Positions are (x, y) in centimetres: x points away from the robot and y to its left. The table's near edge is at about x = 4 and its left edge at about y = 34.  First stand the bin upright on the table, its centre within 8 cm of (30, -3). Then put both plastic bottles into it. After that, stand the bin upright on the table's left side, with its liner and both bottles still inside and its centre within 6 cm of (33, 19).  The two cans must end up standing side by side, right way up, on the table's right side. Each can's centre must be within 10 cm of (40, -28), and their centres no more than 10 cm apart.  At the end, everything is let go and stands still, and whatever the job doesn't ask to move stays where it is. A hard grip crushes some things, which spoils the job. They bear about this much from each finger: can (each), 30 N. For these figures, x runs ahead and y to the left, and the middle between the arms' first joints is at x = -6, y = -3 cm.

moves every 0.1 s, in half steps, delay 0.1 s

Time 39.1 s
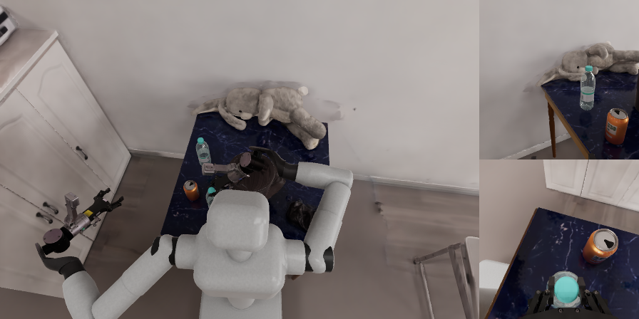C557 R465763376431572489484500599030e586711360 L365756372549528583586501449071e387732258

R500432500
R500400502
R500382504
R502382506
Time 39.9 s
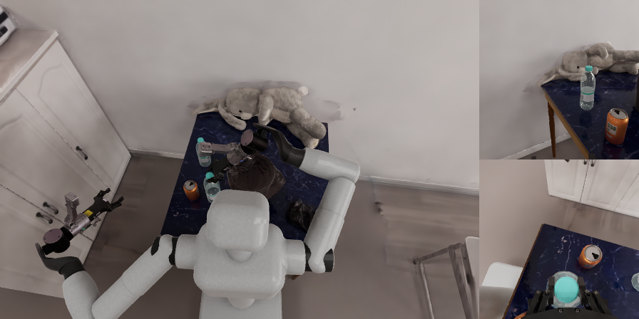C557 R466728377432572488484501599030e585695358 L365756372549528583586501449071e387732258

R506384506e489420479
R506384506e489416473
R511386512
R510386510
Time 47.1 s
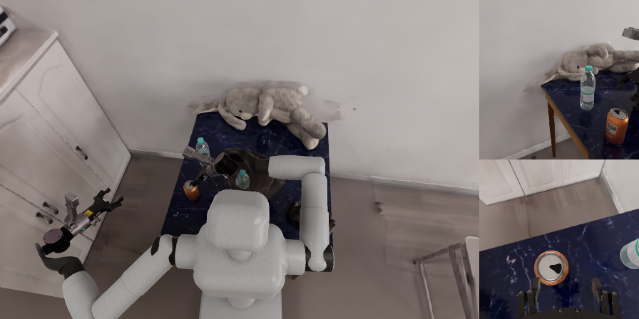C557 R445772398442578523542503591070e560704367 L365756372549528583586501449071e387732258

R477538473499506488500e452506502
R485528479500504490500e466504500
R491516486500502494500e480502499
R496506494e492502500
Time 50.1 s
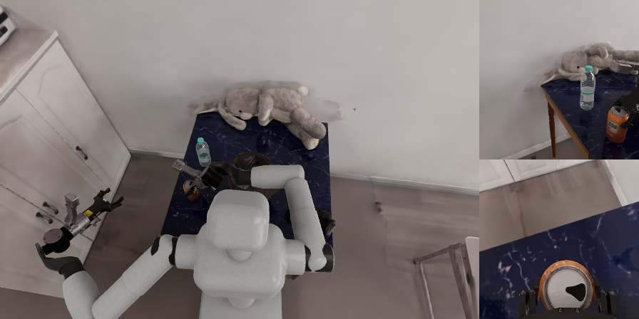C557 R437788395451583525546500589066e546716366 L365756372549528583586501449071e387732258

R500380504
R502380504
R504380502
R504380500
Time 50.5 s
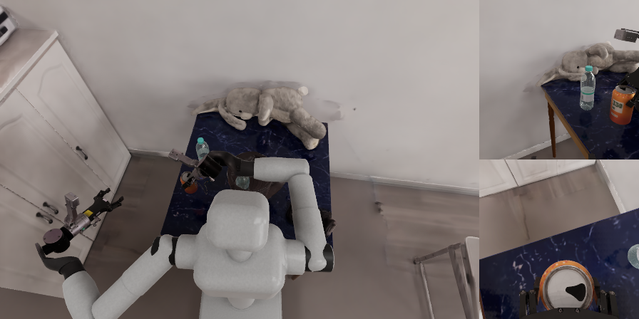C557 R437767395451583525546500589066e548706367 L365756372549528583586501449071e387732258

R506380500
R506378500
R508378502e505412480
R508378502e505406474
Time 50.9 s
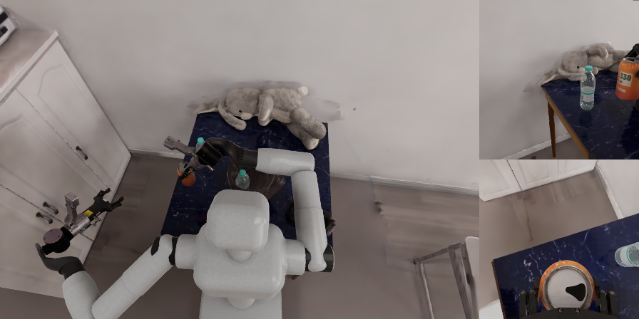C557 R439744393450583524545501589066e549693365 L365756372549528583586501449071e387732258

R514380505
R514380501
R508424504
R500470506e501470486
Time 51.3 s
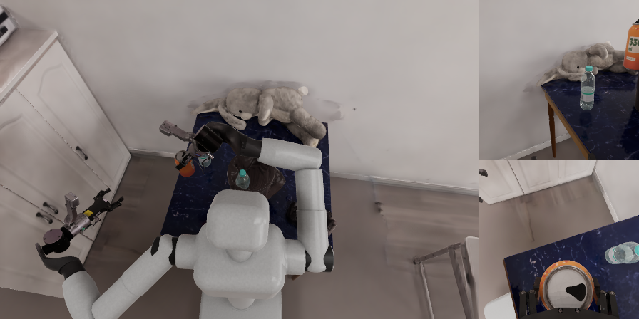C557 R441722393450583525545500589066e550679360 L365756372549528583586501449071e387732258

Re500484492
R502498504
hold
hold
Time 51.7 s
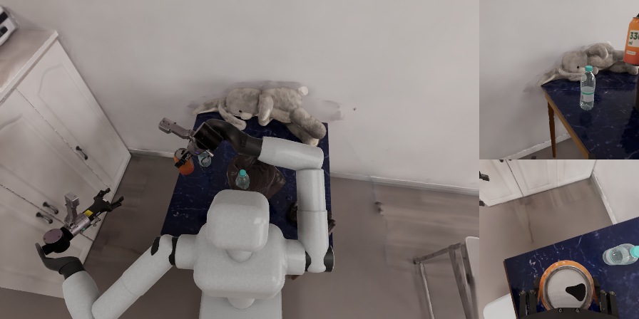C557 R441720393450583526546500589066e550676359 L365756372549528583586501449071e387732258

hold
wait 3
R511498512e508498500
R542494542504506500500e530492497
R588488582508514498500e560484489
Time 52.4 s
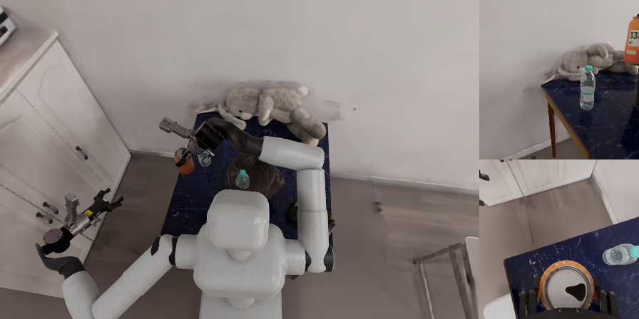C557 R443720395450583526546500589066e552675358 L365756372549528583586501449071e387732258

R631484608510518498500e585476482
R670480620510522498500e605476471
R704482616508526498500e618478458
R725488599504528498500e624484446
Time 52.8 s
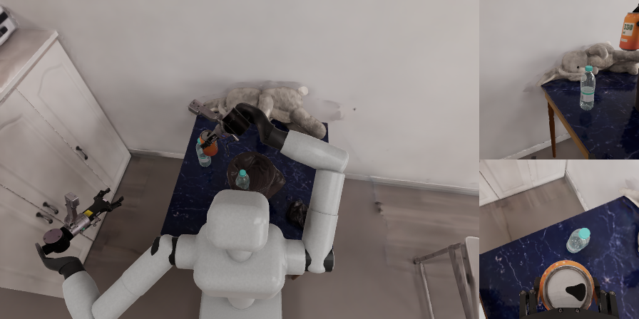C557 R470717416455581537557494582066e569672354 L365756372549528583586501449071e387732258

R734496575500526498500e621492436
R727504547496524500500e613502431
R705514520492522502500e599510431
R670520502492518504500e581516438
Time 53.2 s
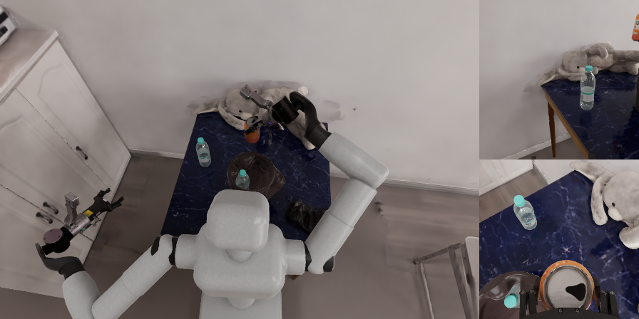C557 R515716429462582543570495572066e592670342 L365756372549528583586501449071e387732258

R626520492492514504500e560516451
R574514490494508504500e535510470
R530506495e513504487
R506500500
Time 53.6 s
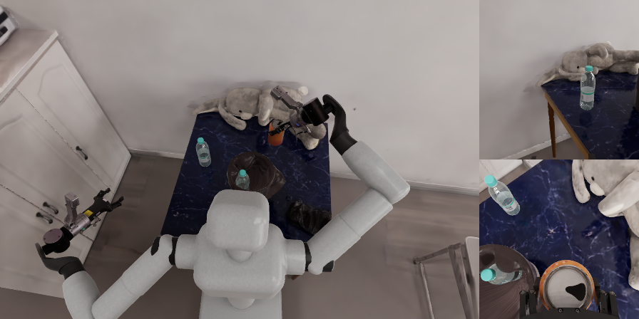C557 R537720428463583542575500566066e603673334 L365756372549528583586501449071e387732258

hold
hold
hold
R506520506e502506502
R525570517502502496500e512524505
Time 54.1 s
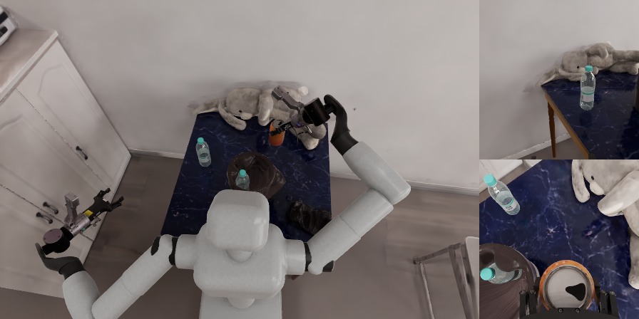C557 R538720428463583542575500566066e604674333 L365756372549528583586501449071e387732258

R547640518500504496500e526548507
R558696507498506496500e536568502
R561728483496504498500e542578498
R552730453494502500500e540580490
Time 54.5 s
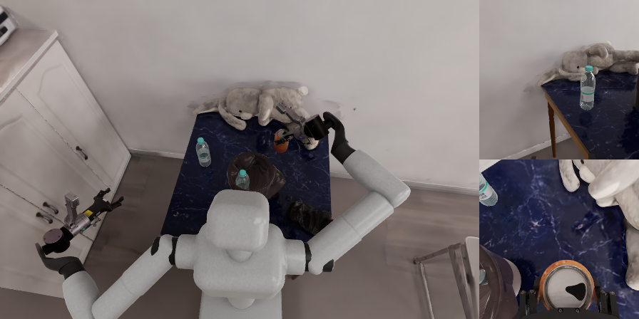C557 R547747432466582546577496564066e608683334 L365756372549528583586501449071e387732258

R541708434492502502500e535572484
R525662429492502504500e527556483
R513602445494502504500e517534487
R505544474e506516494
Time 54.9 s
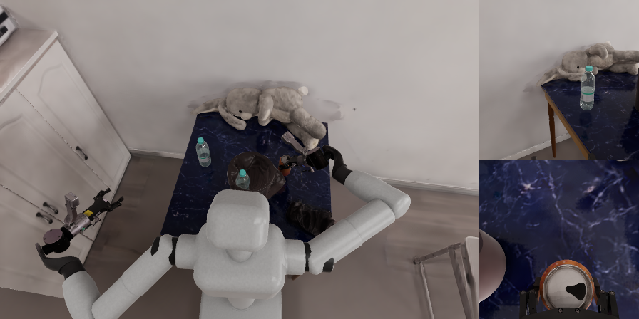C557 R554783422465582545578499563065e614695331 L365756372549528583586501449071e387732258

R500512492
hold
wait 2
R498512496
R498524496498498498500
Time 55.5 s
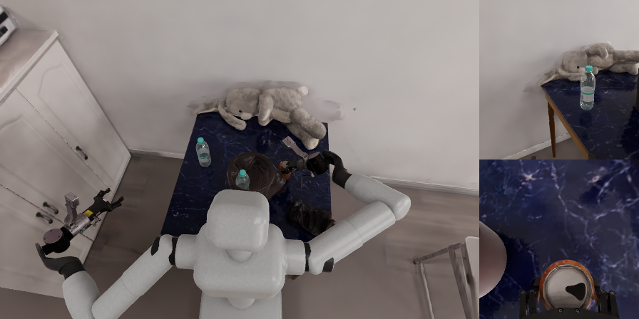C557 R554787420465583544578500563065e615697331 L365756372549528583586501449071e387732258

R498530494
R500524496e504524502
R502520498e506526498
R502512500500502502514
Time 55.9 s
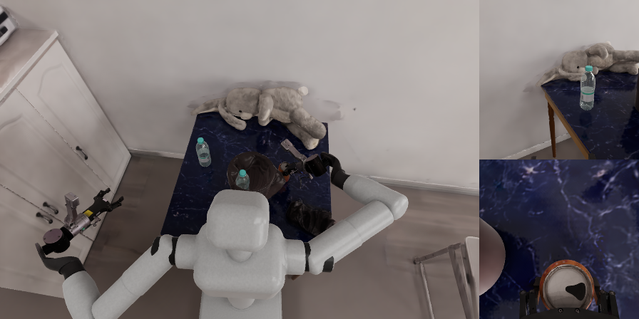C557 R554791419465583543577500564065e615699332 L365756372549528583586501449071e387732258

R502506500500502500506
R502500502500500500505
hold
hold
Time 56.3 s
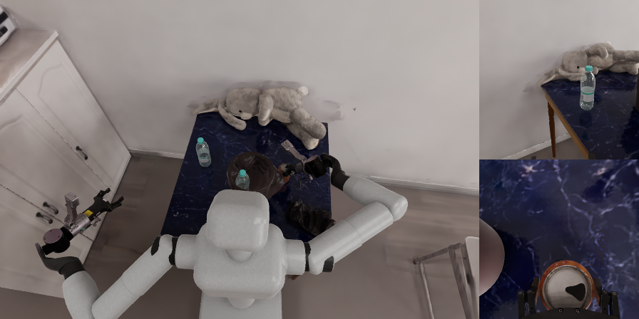C557 R554792419465583543577500563070e616701331 L365756372549528583586501449071e387732258

hold
hold
R509480488
R519460475
R526428467
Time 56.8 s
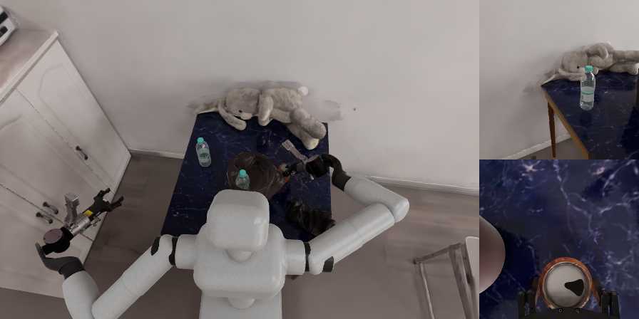C557 R555790418465583543577500563070e617700329 L365756372549528583586501449071e387732258

R530408465
R517436481
R504474498
R498498498
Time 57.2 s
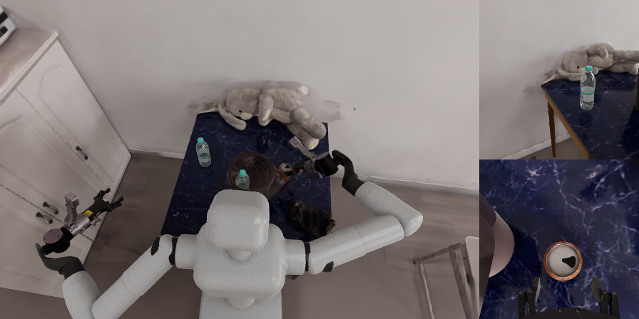C557 R560777413465583543578500563070e621698319 L365756372549528583586501449071e387732258

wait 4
L502502504e500502502
L509506514500500496500e498510506
L519512527502502492500e497520514
L532516543501502488500e495528524
L543522556501502484500e494536532
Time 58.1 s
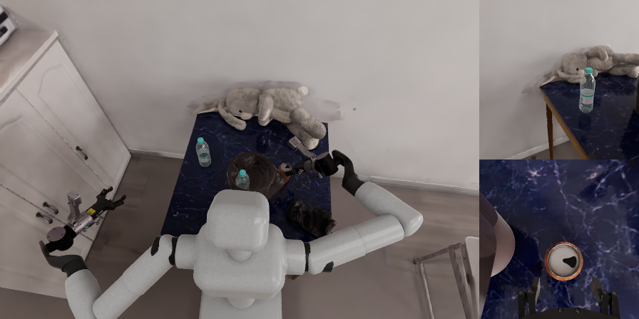C557 R560777413465583543577500563070e621698319 L368757375550525583586498449071e386735260

L557522567501506482500e492542540
L570520579499508482500e490546551
L580514588499510482500e491546561
L593508594499512482500e491544568
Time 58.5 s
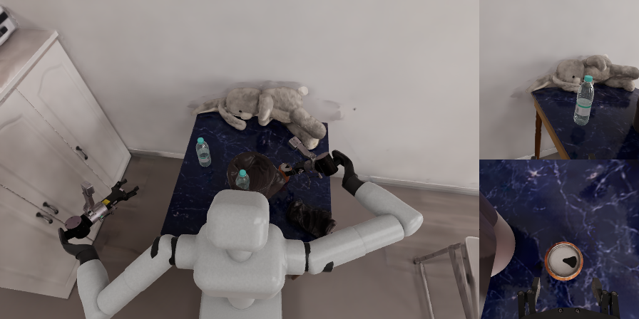C557 R560777413465583543577500563070e621698319 L379763389555520581584486447071e385743268

L603502597497514486500e492540574
L613496597498516490500e492536582
L619488594498518492500e490528587
L620482588496520496500e490518591
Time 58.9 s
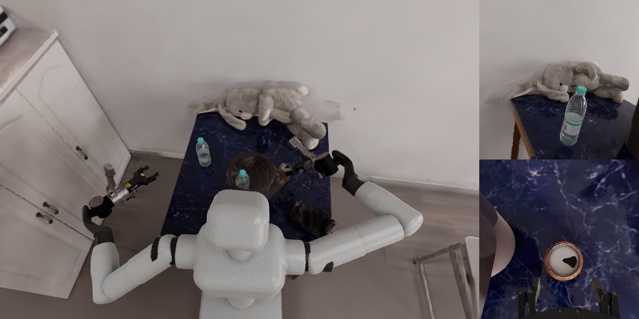C557 R560777413465583543577500563070e621698319 L399764408564517575577477440071e384750283

L620476582496518502500e490510593
L616474575496518508500e492502590
L611474565495518512500e492492588
L599472557495514516500e492482584
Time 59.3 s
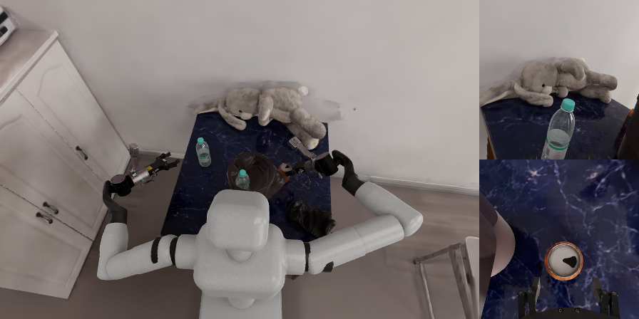C557 R560777413465583543577500563070e621698319 L422762423572522566570475433071e382752300

L586472548497512520500e492476576
L572476541497510522500e493470570
L558478535497508524500e493466562
L543480530499506526500e493464554
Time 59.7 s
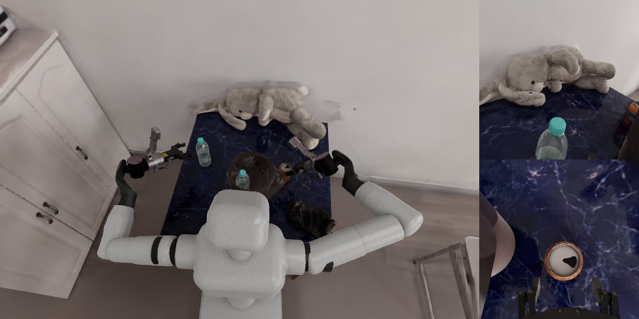C557 R560777413465583543577500563070e621698319 L438759433572535560568481429071e380747315

L531482525499502526500e494462546
L521484521499500524500e494464538
L513486517501500522500e495466530
L503488516501500520500e495470524
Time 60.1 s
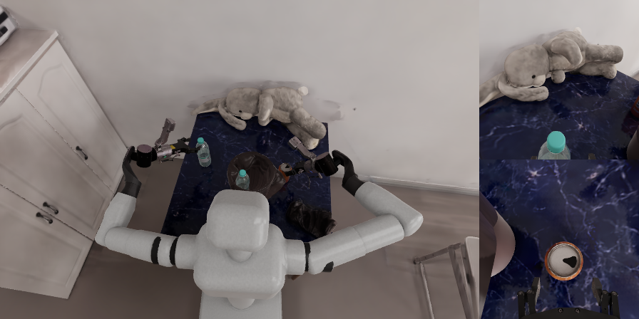C557 R560777413465583543577500563070e621698319 L444757437566548558569492428071e379740324

L499490512501498516500e497476518
L496492510502498510500e496482510
L500494504500500506500e498488506
Le498494504
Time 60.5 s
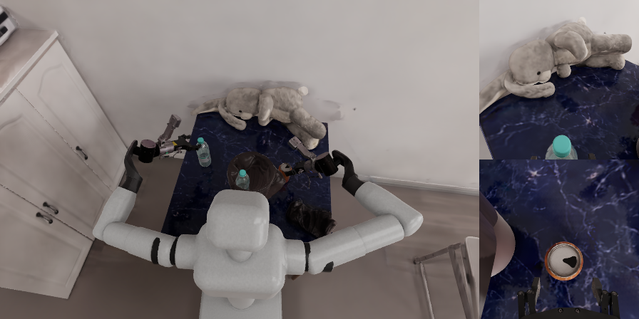C557 R560777413465583543577500563070e621698319 L444755440560554559570499429071e379736327

hold
hold
hold
hold
L515520517502498500480
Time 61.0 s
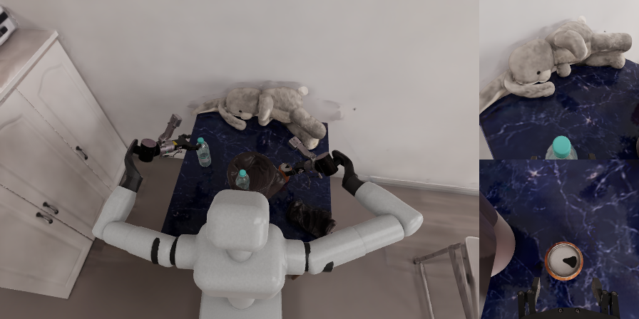C557 R560777413465583543577500563070e621698319 L444755440560555559570500429071e379736328

L530542533502498500480
L529536521500500500486
L523522517
L521520521
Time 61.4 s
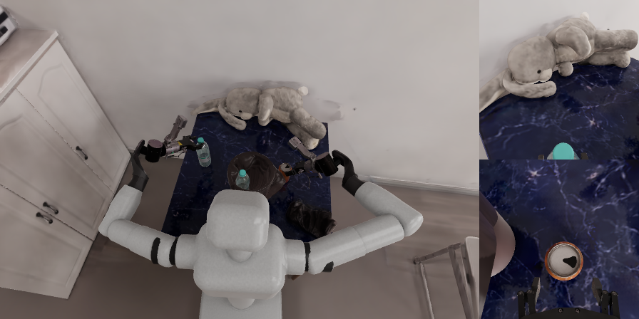C557 R560777413465583543577500563070e621698319 L448761444559554560571501430051e382739331

L519520515
L512512509
L504502506500500500460
L504500502500502498460
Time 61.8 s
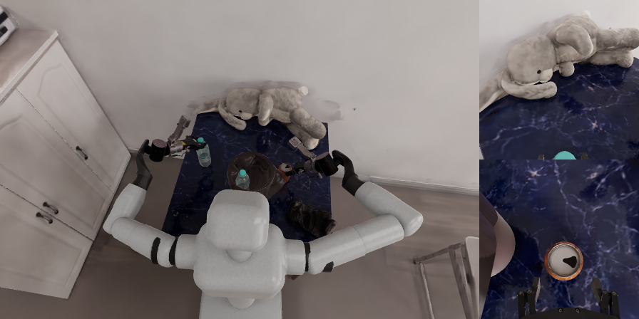C557 R560777413465583543577500563070e621698319 L450764447559554560571501430045e384741334

L502500500500502498461
L502500500500500500470
L502500500500500500470
L502500500500500500470
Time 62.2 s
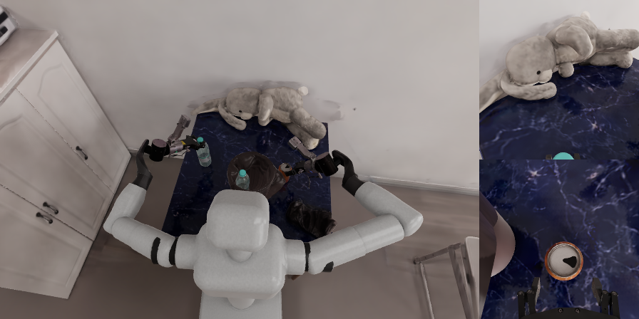C557 R560777413465583543577500563070e621698319 L450764447559554560571501429031e384741334

L502486498
L502472498
L506426498500508500490
L508390496500516500490
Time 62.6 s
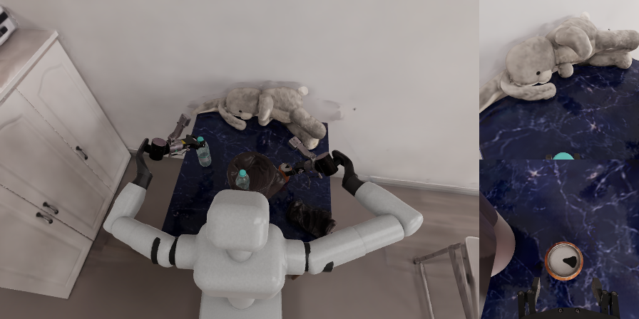C557 R560777413465583543577500563070e621698319 L451760446560555558570500428031e384739335

L510372496504518500490
L514376491504518500490
L523380485502518500490
L529380485502518500490
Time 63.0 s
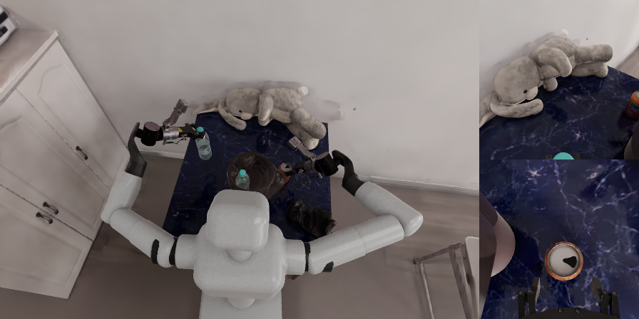C557 R560777413465583543577500563070e621698319 L454738443567555549560499420031e385730342

L537382478504518500490
L539384476504518500490
L543388472502518500490
L547390470502518500490e517424527
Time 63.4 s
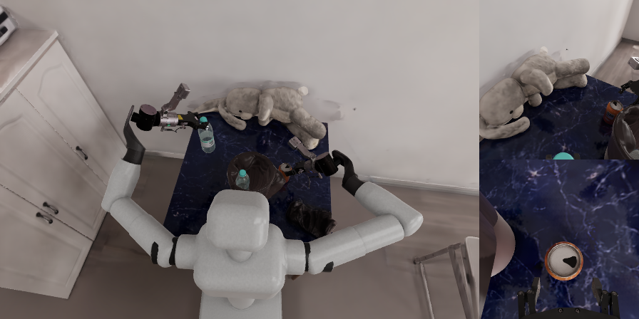C557 R560777413465583543577500563070e621698319 L462715438574555540548500412031e388719349

L552392465502520500490e517418523
L550396466502518502490
L531436478502510502490
L510474494
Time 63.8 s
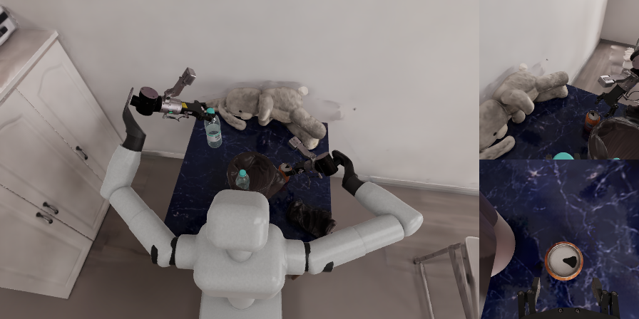C557 R560777413465583543577500563070e621698319 L472696431578555530536500407031e391706354

L498500502
hold
hold
L535498484500510498490e510498510
L619498438502534498490e537492530
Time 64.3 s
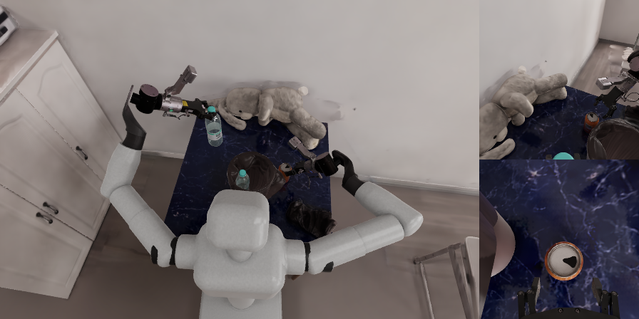C557 R560777413465583543577500563070e621698319 L473694430579554529535500406031e393704355

L702500378502562500490e568484551
L732504327502578502490e589476558
L698508318500572504490e588476550
L624510368500548504490e562482531
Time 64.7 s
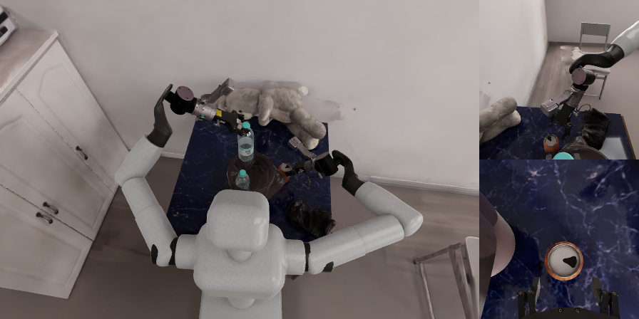C557 R560777413465583543577500563070e621698319 L510694405584554495494500400031e404702363

L551506441500520502490e527492511
L512502489
hold
hold
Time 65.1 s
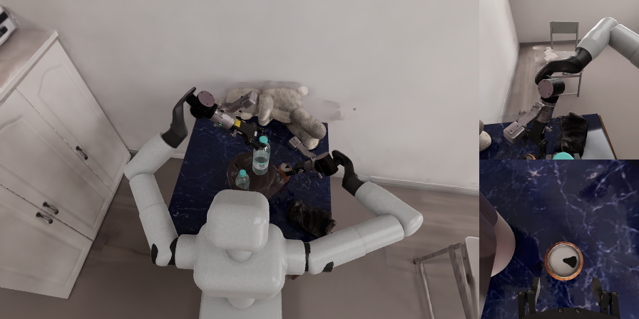C557 R560777413465583543577500563070e621698319 L521695393582555483479500402031e411700366

hold
L502514504e496504498
L507554516504498504490e488508497
L507608528508496506490e478516491
L507654530508494508490e467524486
L503682522504492506490e461526482
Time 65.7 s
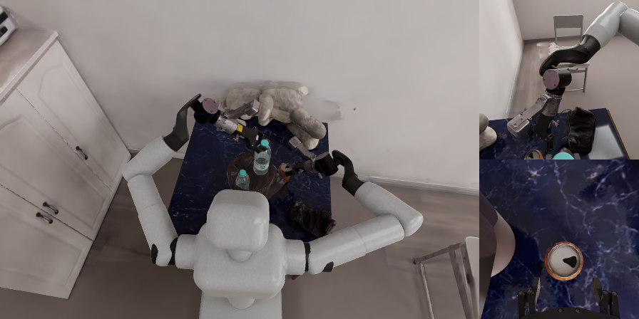C557 R560777413465583543577500563070e621698319 L523709397581557487481505402031e408702365

L498688506498490502490e461528480
L490682492492488498490e461526478
L483658481490486496490e465522480
L481622479488488497490e473518481
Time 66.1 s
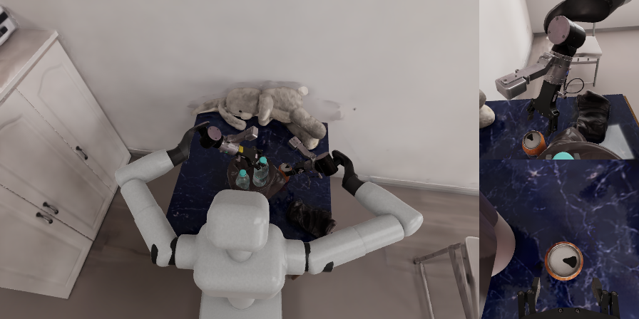C557 R560777413465583543577500563070e621698319 L523743399583556494490505401031e401706362

L487574481490492498490e483512489
L494532490e494506494
L498508496
hold
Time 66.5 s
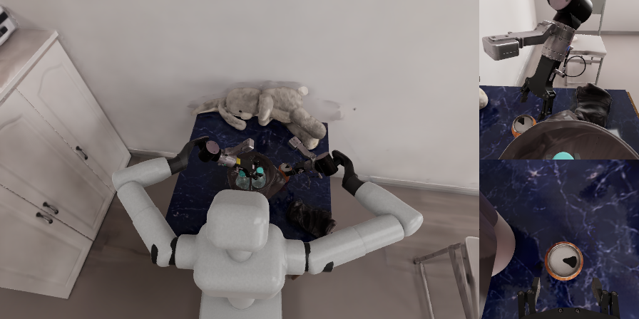C557 R560777413465583543577500563070e621698319 L521756397583555495495500400031e398708360

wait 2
L500518498
L500536498
L498534498
L500522500
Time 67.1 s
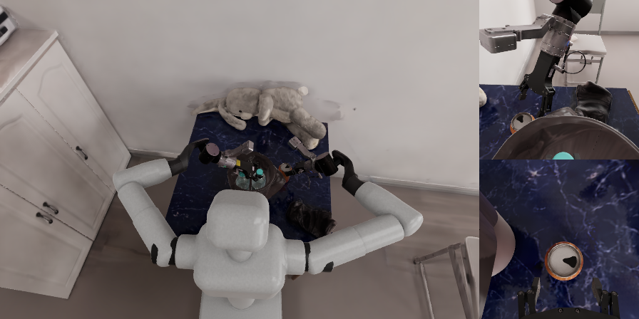C557 R560777413465583543577500563070e621698319 L521760396584555495495500400031e398710360

L502510500502500500521
L500506500502500500521
L502502498500500498518
hold
